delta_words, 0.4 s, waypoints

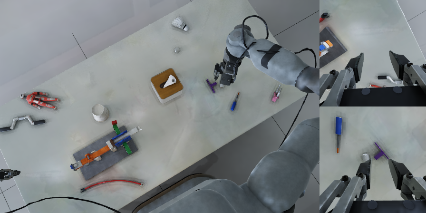R 259 1246 432, -7 99 -8, -97 -6 21, 32. L -560 1177 38, 22 97 12, -98 22 0, 44. Camera 1365, 0 97 24, 100 0 0

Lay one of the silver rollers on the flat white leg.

R right 39 down 44 away 18 tipaway 5 ccw 4 tipright 4 close 1 L left 2 tipaway 0 open 1
